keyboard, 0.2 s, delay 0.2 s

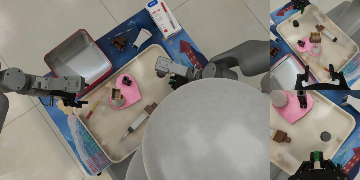R 132 1143 216, -41 90 13, 26 -3 97, 12. L -161 1030 154, 64 77 -1, -1 0 -100, 48. Camera 1241, 0 99 16, 100 0 0

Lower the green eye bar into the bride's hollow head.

R> a6 r25 s1 q8 l2 x6
